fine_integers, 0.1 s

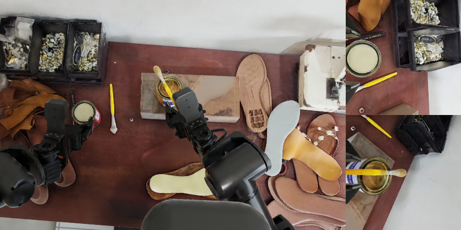R 423 46 158, 65 39 -65, 51 -86 0, 33. L 368 320 119, 67 -6 -74, -9 -100 0, 65. Camera 153 36 1114, 24 2 -97, 7 -100 0
42264,4616,15769,-25714,-7114,-11867,3284,36782,32008,11913,29017,-1299,11128,6489

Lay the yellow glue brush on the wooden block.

42262,4645,15782,-25660,-7079,-11886,0,36775,32008,11912,29005,-1295,11131,6616
